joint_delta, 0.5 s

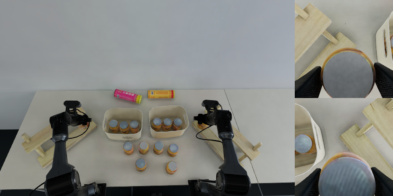R joints -6 80 -73 0 66 -1, 321 -335 259, 39 -5 -92, -12 -99 0, 63. L joints 16 83 -73 -9 59 27, 346 369 255, 43 -1 -90, -4 -100 -1, 63. Camera -84 21 1085, 57 -3 -82, -4 -100 1

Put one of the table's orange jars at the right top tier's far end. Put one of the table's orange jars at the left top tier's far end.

R412626380476505568459 L544632345537520422459
